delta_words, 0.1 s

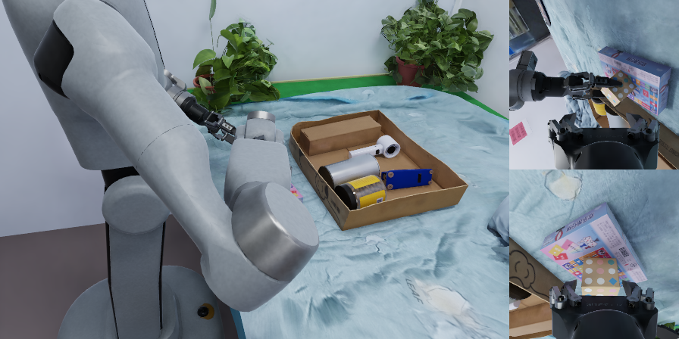R 46 610 797, 10 76 64, -99 1 15, 77. L -30 528 837, 84 34 -43, 1 77 64, 86. Camera 679, 0 60 80, 100 -1 0

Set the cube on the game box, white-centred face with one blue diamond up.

R left 2 up 2 near 2 tipaway 0 open 8 L right 0 open 1
